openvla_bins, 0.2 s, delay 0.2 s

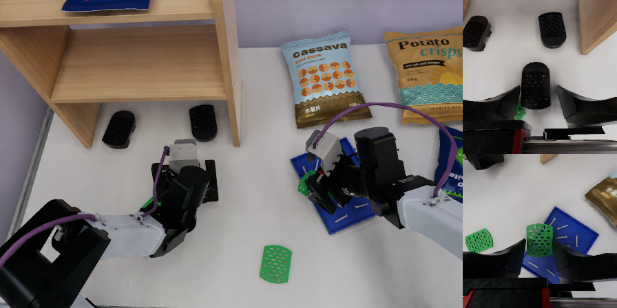R 190 68 843, -56 -6 83, 58 -74 34, 60. L -99 58 915, -3 -53 85, 100 -6 0, 83. Camera 852, -8 -46 -88

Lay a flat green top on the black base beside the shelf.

128 128 128 128 128 128 56 127 128 128 129 128 128 242
